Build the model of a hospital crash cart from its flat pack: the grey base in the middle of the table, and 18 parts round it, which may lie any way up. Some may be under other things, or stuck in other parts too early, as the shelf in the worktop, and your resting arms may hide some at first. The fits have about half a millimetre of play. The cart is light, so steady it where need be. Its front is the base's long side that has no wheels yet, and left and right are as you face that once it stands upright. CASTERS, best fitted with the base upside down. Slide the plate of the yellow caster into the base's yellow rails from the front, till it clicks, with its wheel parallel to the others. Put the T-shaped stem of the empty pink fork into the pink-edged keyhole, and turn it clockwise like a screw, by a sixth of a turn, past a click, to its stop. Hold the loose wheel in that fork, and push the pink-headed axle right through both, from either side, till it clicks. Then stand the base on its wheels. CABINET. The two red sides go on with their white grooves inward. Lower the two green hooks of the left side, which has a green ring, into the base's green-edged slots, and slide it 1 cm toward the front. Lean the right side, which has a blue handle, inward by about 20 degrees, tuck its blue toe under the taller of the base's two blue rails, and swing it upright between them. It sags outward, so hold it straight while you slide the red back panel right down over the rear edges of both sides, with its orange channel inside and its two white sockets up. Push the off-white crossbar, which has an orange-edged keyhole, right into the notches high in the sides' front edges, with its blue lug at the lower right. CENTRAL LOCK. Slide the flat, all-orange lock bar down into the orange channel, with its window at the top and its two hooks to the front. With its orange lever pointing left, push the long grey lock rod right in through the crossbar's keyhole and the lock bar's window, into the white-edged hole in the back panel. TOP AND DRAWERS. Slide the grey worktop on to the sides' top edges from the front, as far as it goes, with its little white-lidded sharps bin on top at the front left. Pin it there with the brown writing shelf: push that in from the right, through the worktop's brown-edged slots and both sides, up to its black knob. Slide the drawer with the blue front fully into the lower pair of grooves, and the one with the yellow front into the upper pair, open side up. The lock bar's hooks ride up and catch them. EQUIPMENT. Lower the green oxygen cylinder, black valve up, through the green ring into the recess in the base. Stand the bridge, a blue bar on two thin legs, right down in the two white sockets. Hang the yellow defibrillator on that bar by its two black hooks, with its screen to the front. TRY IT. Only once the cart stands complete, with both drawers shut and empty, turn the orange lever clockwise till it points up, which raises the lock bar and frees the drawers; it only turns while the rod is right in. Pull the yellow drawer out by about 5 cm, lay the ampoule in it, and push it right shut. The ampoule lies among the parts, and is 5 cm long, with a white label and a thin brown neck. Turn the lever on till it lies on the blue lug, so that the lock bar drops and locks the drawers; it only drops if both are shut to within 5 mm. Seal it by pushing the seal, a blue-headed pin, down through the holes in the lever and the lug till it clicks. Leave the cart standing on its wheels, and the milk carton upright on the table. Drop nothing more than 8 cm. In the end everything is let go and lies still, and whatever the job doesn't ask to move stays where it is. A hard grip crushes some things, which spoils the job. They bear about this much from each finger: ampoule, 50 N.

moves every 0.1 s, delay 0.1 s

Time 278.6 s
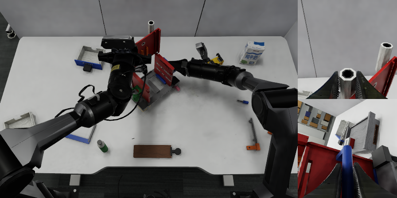C564 R517681374411524538538587533013 L483635366507526596600499493018

L499493501
L499493501
L499493501
L499493501
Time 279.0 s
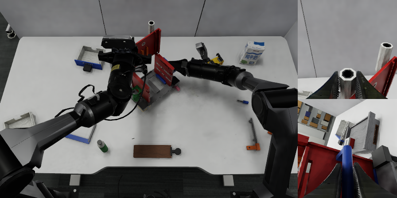C564 R517681374411524538538587533013 L483635366507526596600500492018

L499493500
L500494500
L500494500
L500494500
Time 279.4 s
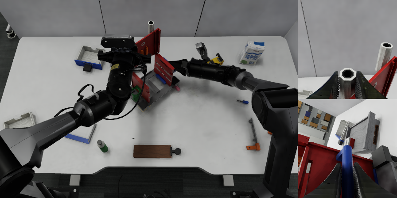C564 R517681374411524538538587533013 L483635366508527596600500492018

L500494500
L500495500
L500495500
L500495500
L500496500
L501496500
L501496499
L500496500
L500496500
L500497500
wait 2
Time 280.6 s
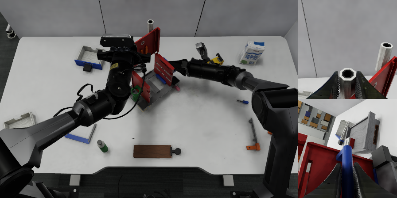C564 R517681374411524538538587533013 L483634367507526596600499492018

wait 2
L501500499
L502501499
L502502499
L502503499
L501503499
L501504499
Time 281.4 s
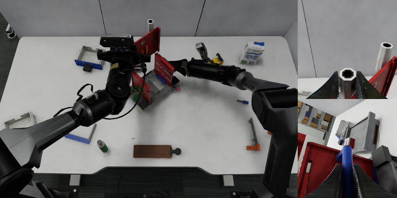C564 R517681374411524538538587533013 L483634367508526596600498493018

L503505498
L504506497
L502507497
L499507497
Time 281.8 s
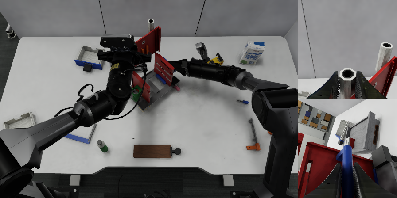C564 R517681374411524538538587533013 L483634366508525596600498493018

L497508498
L495507500
L496505502
L497505503
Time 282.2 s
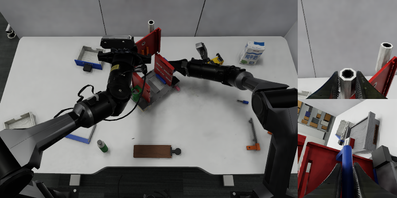C564 R517681374411524538538587533013 L483634366508525596600498492018

L501505503
L505506502
L507506500
L507507498
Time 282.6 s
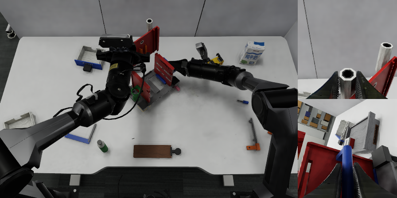C564 R517681374411524538538587533013 L482634367507525597600498493018

L505509498
L503510499
L500511500
L500512500
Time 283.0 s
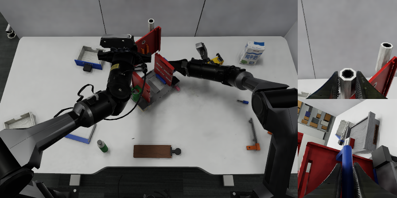C564 R517681374411524538538587533013 L483634366508525597600498493018

L499513500
L499513500
L499513500
L499512501
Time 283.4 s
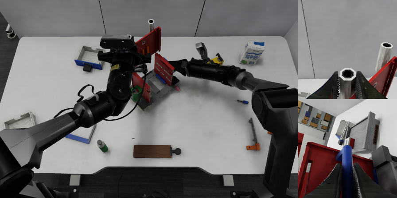C564 R517681374411524538538587533013 L483634366508524597600497492018

L499512501
L499511501
L499511501
L499510501
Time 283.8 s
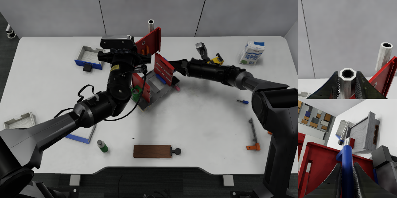C564 R517681374411524538538587533013 L483635366508525597600497492018

L499508500
L500507500
L500507500
L499507500
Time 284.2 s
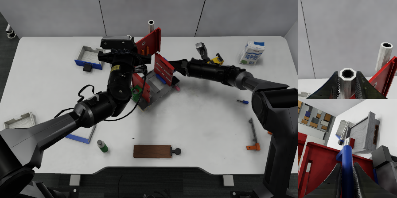C564 R517681374411524538538587533013 L483635366508524597600498492018

L499507500
L500506500
L500506500
L500506500
L500505500
L500503500
L500501500
L500498500
L500497500
L499494500
L500492500
L500493500
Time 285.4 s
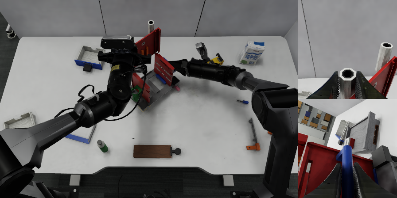C564 R517681374411524538538587533013 L483635366508525596600498493018

L500493500
L500493500
L501493500
L500493500
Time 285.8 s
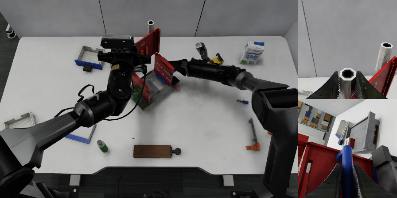C564 R517681374411524538538587533013 L483635366507526596600499493018

L500493500
L500494500
L500494500
L500494500
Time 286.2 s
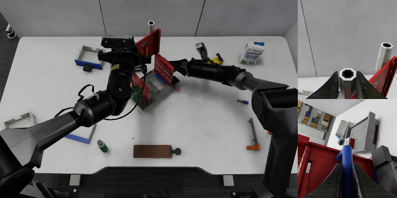C564 R517681374411524538538587533013 L483635366507527596600500492018

L500494500
L500495500
L500495500
L500495500
L500495500
L501496500
L501496500
L500496500
L500496500
L500496500
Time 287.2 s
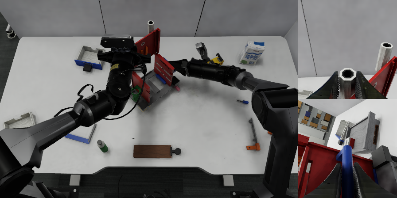C564 R517681374411524538538587533013 L483635366507527596600499492018

L501497500
hold
hold
hold
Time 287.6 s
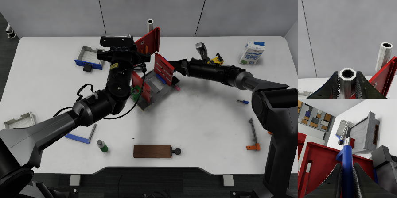C564 R517681374411524538538587533013 L483634367507526596600499493018

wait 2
L501501499
L502502498
L502503498
L501504499
L499505500
L499506500
L497507499
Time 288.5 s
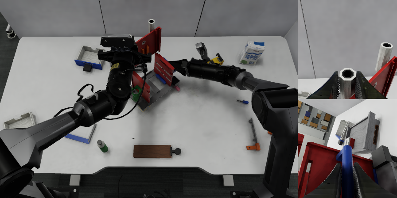C564 R517681374411524538538587533013 L483634366508525596600498492018

L495508497
L495508499
L495506502
L497504504
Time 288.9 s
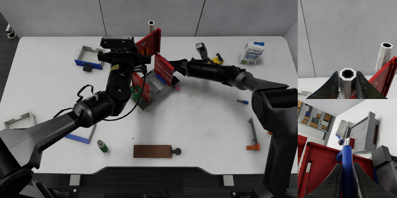C564 R517681374411524538538587533013 L483635366508526596600499492018

L499504504
L502504503
L504505502
L504506500
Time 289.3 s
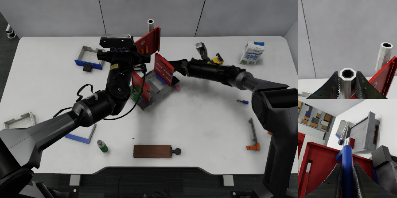C564 R517681374411524538538587533013 L483634367508525596600498492018

L504508498
L502508497
L499508496
L496509498
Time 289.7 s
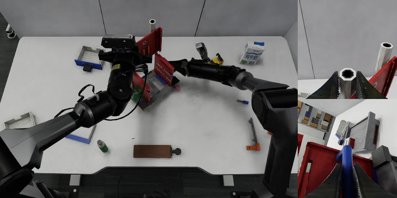C564 R517681374411524538538587533013 L484634366509525597600498492018

L493509499
L494508500
L495508501
L497507501
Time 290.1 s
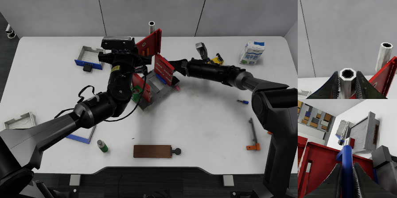C564 R517681374411524538538587533013 L483635366508525596600499492018

L498508502
L498509502
L498510502
L498510502
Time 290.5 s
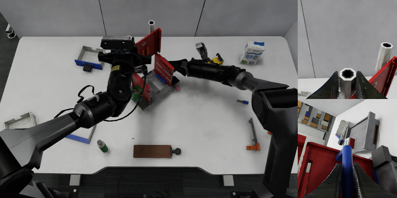C564 R517681374411524538538587533013 L483635366508525597600498492018

L498510502
L498511502
L498511502
L499510501
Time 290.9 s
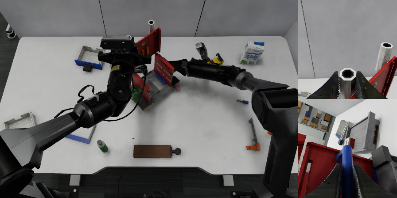C564 R517681374411524538538587533013 L483635366508524597600498492018

L499508500
L499508500
L499508500
L500507500
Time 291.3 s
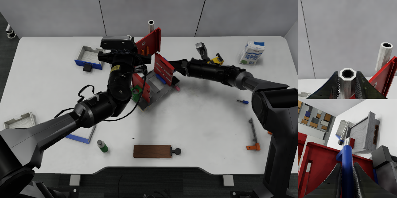C564 R517681374411524538538587533013 L483635366508524597600498492018

L500507500
L500506500
L500506500
L500506500
L500506500
L500503500
L499501500
L499499500
L499497500
L499495500
L499493501
L499493501
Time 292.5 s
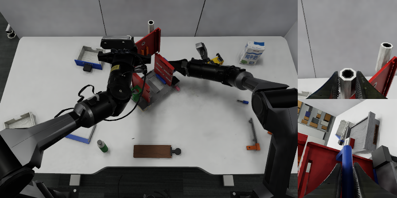C564 R517681374411524538538587533013 L483635366508525596600498493018

L500493501
L500493500
L500493501
L500493501
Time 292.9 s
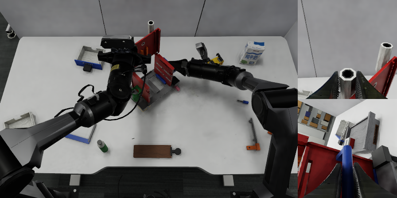C564 R517681374411524538538587533013 L483635366507526596600499493018

L500493500
L499494501
L499494500
L499494500
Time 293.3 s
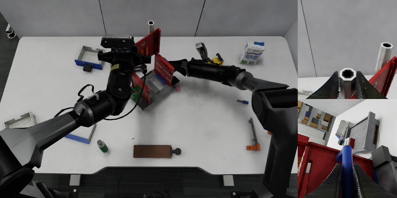C564 R517681374411524538538587533013 L483635366508527596600499492018

L500494500
L500495500
L500495500
L500495500
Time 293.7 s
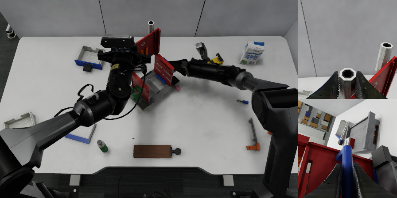C564 R517681374411524538538587533013 L483635366508527596600500492018

L500495500
L500495500
L500496499
L501496499
L501496499
L500496500
L500497500
L500498500
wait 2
L501499499
L502500499
L502501499
L502502499
L502503499
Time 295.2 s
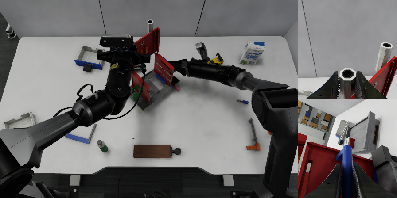C564 R517681374411524538538587533013 L483634367507526596600499493018

L502503499
L501504501
L500505503
L502505502
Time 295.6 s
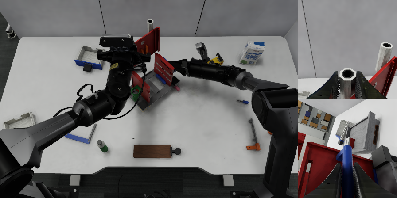C564 R517681374411524538538587533013 L483634367508526596600498493018

L504506500
L505506498
L505506497
L503507496
